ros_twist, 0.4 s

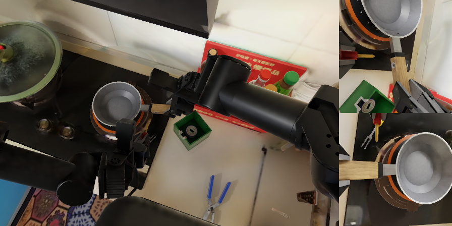R 451 129 143, -4 42 -91, 99 12 1, 30. L 332 178 116, 72 2 -70, 12 -99 10, 14. Camera 148 22 886, 36 13 -93, 34 -94 0

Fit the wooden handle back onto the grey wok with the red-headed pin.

right_twist: {linear: {x: -0.003, y: 0.036, z: -0.012}, angular: {x: 0.00, y: 0.00, z: 0.00}}
right_gripper: {position: 0.000}
left_twist: {linear: {x: 0.057, y: 0.014, z: -0.001}, angular: {x: 0.00, y: 0.02, z: 0.02}}
left_gripper: {position: 0.000}
